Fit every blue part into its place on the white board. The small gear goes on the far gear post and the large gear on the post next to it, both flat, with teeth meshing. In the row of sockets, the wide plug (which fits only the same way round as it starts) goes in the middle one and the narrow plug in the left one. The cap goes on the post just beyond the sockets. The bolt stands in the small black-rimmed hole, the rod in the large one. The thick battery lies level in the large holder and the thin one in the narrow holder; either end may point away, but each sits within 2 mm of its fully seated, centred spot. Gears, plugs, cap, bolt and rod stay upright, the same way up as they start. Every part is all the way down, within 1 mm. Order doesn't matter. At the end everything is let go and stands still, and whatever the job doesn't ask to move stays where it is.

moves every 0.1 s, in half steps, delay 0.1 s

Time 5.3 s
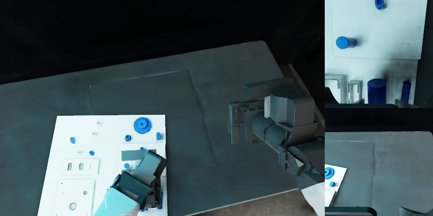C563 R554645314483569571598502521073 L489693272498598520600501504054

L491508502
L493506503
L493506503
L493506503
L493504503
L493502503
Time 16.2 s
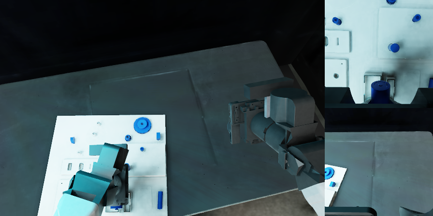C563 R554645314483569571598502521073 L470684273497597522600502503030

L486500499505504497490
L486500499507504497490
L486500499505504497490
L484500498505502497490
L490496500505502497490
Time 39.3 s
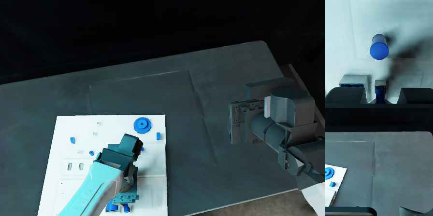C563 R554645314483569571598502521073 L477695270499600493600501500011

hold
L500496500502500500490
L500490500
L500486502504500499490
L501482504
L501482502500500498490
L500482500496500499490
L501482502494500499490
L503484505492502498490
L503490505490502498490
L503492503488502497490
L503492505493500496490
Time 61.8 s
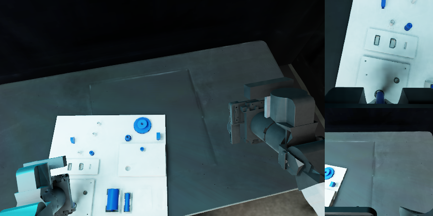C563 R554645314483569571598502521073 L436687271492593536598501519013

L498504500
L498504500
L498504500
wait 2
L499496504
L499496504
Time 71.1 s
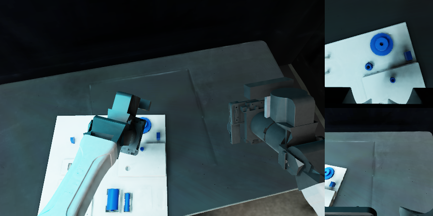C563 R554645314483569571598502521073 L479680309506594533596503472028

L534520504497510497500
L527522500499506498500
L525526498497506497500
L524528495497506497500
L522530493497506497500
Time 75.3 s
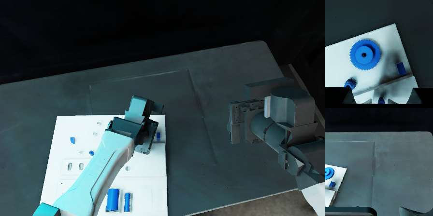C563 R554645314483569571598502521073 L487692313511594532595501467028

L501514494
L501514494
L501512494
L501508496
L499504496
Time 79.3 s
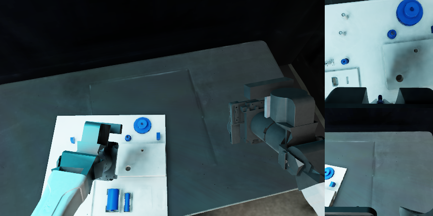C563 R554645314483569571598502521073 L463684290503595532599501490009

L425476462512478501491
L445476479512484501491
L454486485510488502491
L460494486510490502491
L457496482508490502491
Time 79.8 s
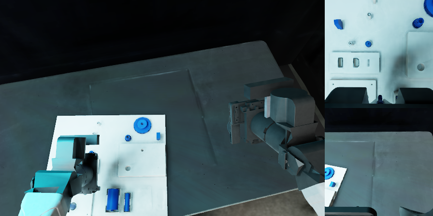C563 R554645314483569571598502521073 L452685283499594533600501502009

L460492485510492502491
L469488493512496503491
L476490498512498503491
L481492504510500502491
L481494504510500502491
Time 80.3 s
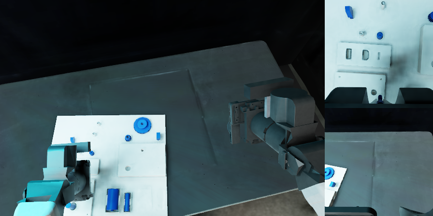C563 R554645314483569571598502521073 L448688279497595532600501507009

L483496504510500502491
L483500502508500502491
L483496502508502502491
L485492505508502502491
L486488505508502502491
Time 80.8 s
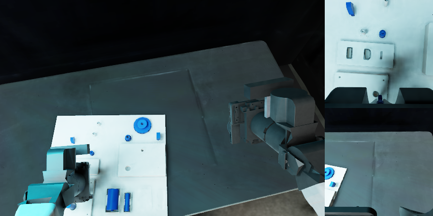C563 R554645314483569571598502521073 L446690279497594533600501507009

L488486505508502502491
L486486505508500502491
L486486505508500502491
L490486506508500502491
L495486505506502501491
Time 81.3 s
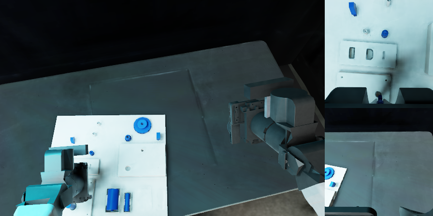C563 R554645314483569571598502521073 L445690279496594534600502507009

L497492503
hold
hold
hold
hold
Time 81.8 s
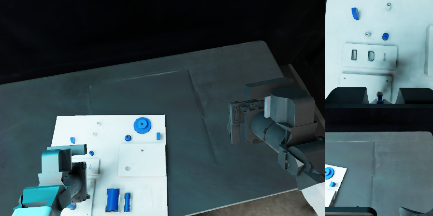C563 R554645314483569571598502521073 L445689279496593536600502506009

L500500500504500499491
L500502502506500499491
L500504500506500499491
L500506498506500499491
L500506498
L500504498
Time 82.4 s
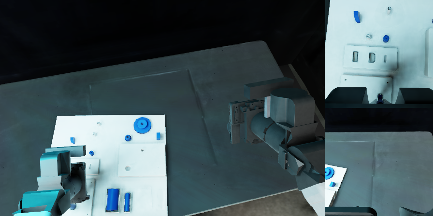C563 R554645314483569571598502521073 L444689280495591540600502507009

hold
L502504499
L502504499
hold
hold
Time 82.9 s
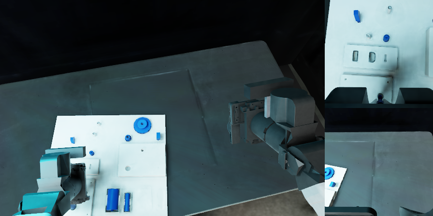C563 R554645314483569571598502521073 L444689280495591540600502507009

hold
L500502498
L500504498498500500491
L500506498
L502508499496502499491
L500510498
L500512498
L501516496492500500491
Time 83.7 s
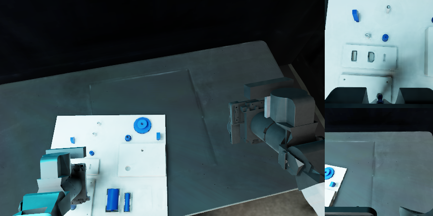C563 R554645314483569571598502521073 L445689280496591541600501506009

L499522494490500500491
L499526496490500500491
L501526496490500500491
L500522498492500500491
L500518498494500501491
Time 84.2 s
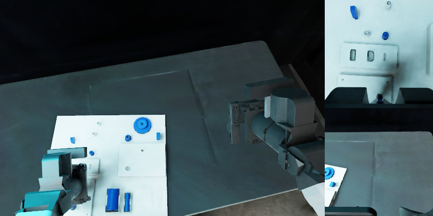C563 R554645314483569571598502521073 L445691279496592539600501506009

L500514498494500499491
L500514498494500499491
L500514498494500499491
L500514498494500501491
L500510498
L500506498
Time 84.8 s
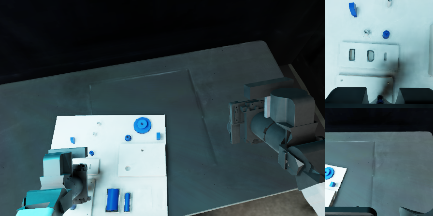C563 R554645314483569571598502521073 L444693279496593537600501506009

hold
hold
hold
L500500498498500500514
L500500500498500500513
L500498500500500500512
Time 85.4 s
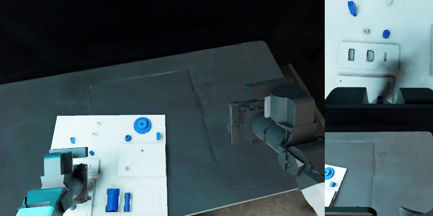C563 R554645314483569571598502521073 L444694279497593536600501506017

L500494508
L500492508
L500492508
L500492508
L500492508
L501492506
L499494504
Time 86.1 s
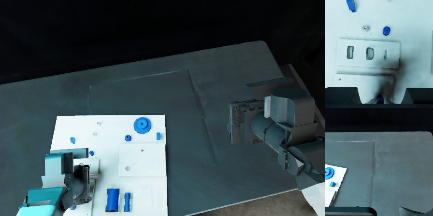C563 R554645314483569571598502521073 L444694278497594535600501506020

L499494504
L500494502
L500496502
hold
hold
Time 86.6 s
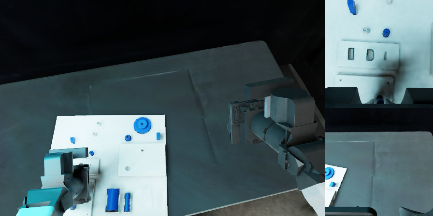C563 R554645314483569571598502521073 L444694279497593536600501506020

hold
L499486504504500501500
L500470508510500500500
L499446522514500501500
L500432535512500501500
L501448558504500501507
L501470574494500501507
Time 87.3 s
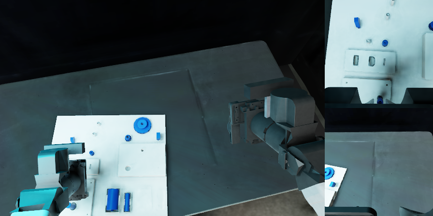C563 R554645314483569571598502521073 L444685283496590543600501506022

L502498579486502499500
L504524569480502499500
L507528559482502500500
L507528551486502499500
L507526541486502499500
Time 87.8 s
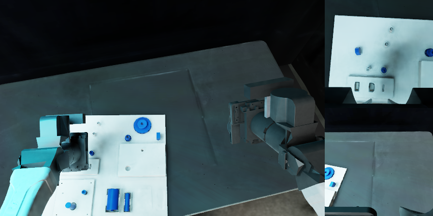C563 R554645314483569571598502521073 L444682300497592539600501505028

L505526530488502499500
L508530520490502500500
L507534512490502500500
L508536508490502500500
L506538508490502500500
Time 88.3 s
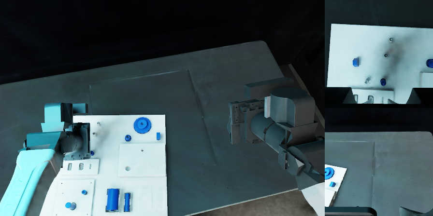C563 R554645314483569571598502521073 L444683306497593537600501505028

L506536508492502500500
L506536510492502500500
L505532512494502501500
L506528510494502501500
L507524504494502501500
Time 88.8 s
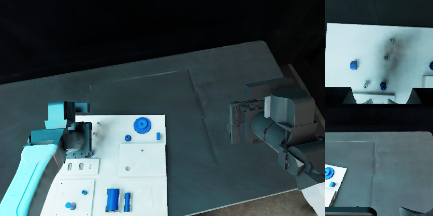C563 R554645314483569571598502521073 L444686307497594535600501505028

L505522503
L506522501
L506522501494500501500
L504520499
L502512499
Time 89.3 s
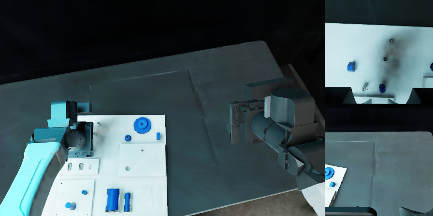C563 R554645314483569571598502521073 L444688308497594533600501504028

hold
hold
hold
L503508507
L505516512
L505522512
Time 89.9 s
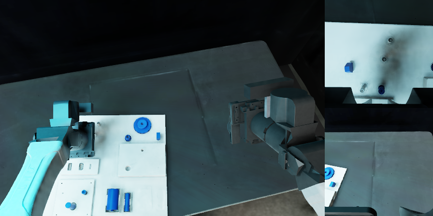C563 R554645314483569571598502521073 L445690308498595532600501504028

L503524507
L501520506
L500516502
L500520500
L498520500
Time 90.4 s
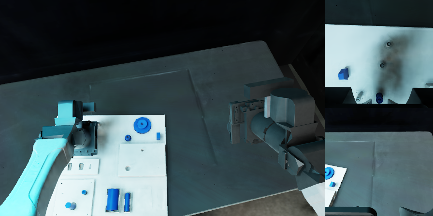C563 R554645314483569571598502521073 L446693311498594533600501503028

L499524496
L498520491
L498516489
L499516487
L499516487
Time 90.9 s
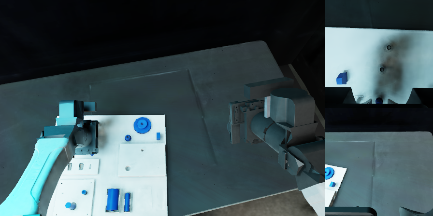C563 R554645314483569571598502521073 L446695312498594534600501504028

L499514487
L499514487
L499514487
L499514487
L498510489
L499504494
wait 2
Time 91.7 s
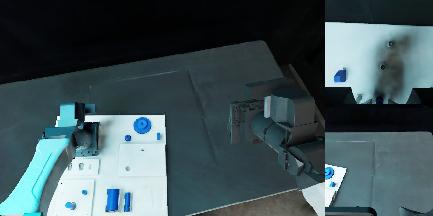C563 R554645314483569571598502521073 L446696311497595532600501504028

hold
hold
L500498500502502500473
L500498500502502500473
L500498500500502500488
L500496500500502500490
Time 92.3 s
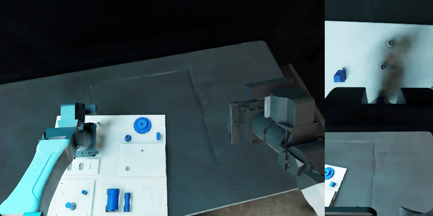C563 R554645314483569571598502521073 L446697310497595532600502504010

L500496502502502500490
L500496500502500500490
hold
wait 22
L501484504502500499490
L500470508506500499490
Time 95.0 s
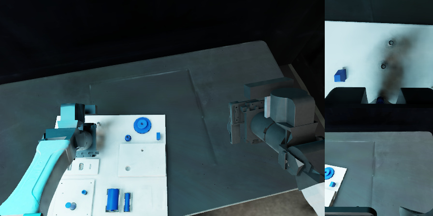C563 R554645314483569571598502521073 L445697310497595533600502504010

L494440509506498499490
L485412511506496499490
L469430519508492500490
L456456531515488499490
L448486519508486500490
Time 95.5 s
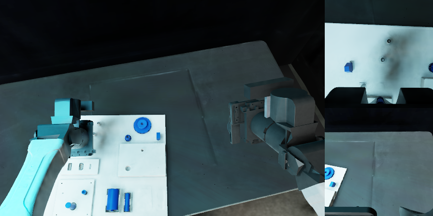C563 R554645314483569571598502521073 L445687309497595532600502505010

L450500513504486499490
L462502514504488499490
L472508514504492499490
L476514513504494499490
L479520509
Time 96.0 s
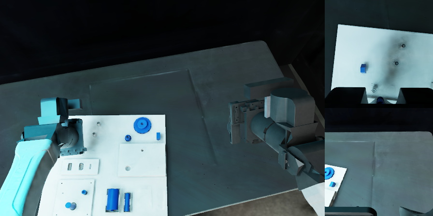C563 R554645314483569571598502521073 L439686310495594535599502511010

L481526504
L482530500
L484528500
L484526500
L485524501
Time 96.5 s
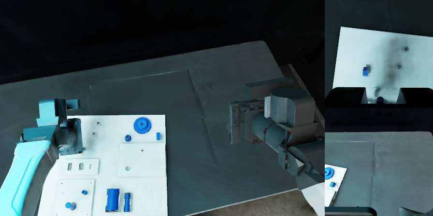C563 R554645314483569571598502521073 L437687311494593536599502512010

L487522501
L487522501
L487522501
L490522500
L494520499
L499516498
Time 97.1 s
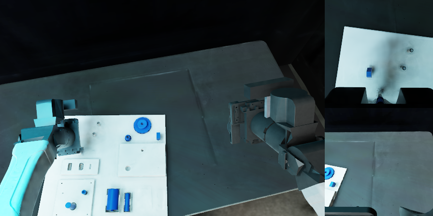C563 R554645314483569571598502521073 L435689311493593536599502514010

L500506500
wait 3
L504502501
L504506499498502500491
L504506499
L504504499
L504500501
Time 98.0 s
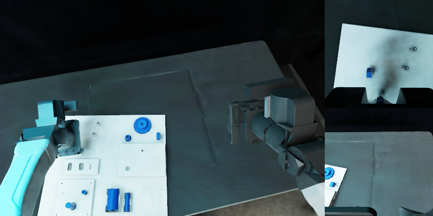C563 R554645314483569571598502521073 L435691311494594534599502513010

L504498501
L504498501
L504498501
L504498501
L504498501
L504498501
hold
L502500500
L502502500
L502504500498500500491
L500508498
L500508498
L500506500498500500491
L500508500
L500512500496500499491
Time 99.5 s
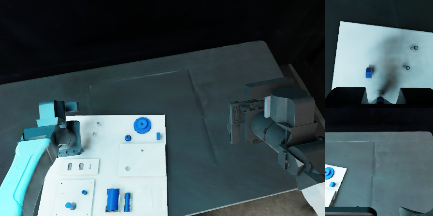C563 R554645314483569571598502521073 L435692310494594533599502513010

L502508500
L502508500
L500506498
L499504498
hold
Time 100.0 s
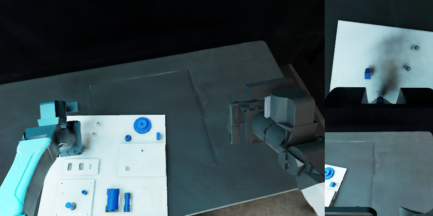C563 R554645314483569571598502521073 L435693310495594532599501512010

hold
L500502498498500500514
L500502500500500500513
L500500500500498500512
L499498504
L499496504
L499496504
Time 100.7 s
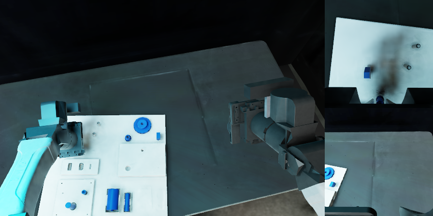C563 R554645314483569571598502521073 L436694310495595531599501512021

L499496504
L497496503
L497496503
L500496502
L500496502
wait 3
L499480504506500501500
L499462506510500502500
L498430510516500502500
L497400514522500503500
L485416527512496503506
L476444540500492500506
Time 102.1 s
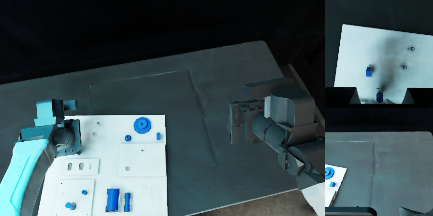C563 R554645314483569571598502521073 L436687311494593535599501513023

L473478545494490499500
L473512529488490499500
L479532511488492499500
L484528508494496501500
L486520509
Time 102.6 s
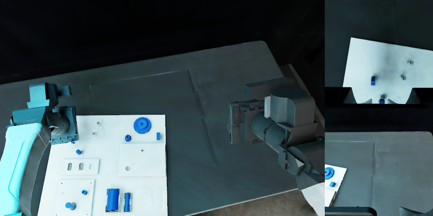C563 R554645314483569571598502521073 L433683317494594533599501516027

L485518511
L483522510
L483524510
L484526507
L486522505
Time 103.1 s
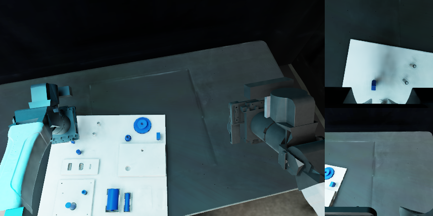C563 R554645314483569571598502521073 L432686319494594533599501517027

L487516503
L489512502
L489512502
L489512502
L489512502
L489508502
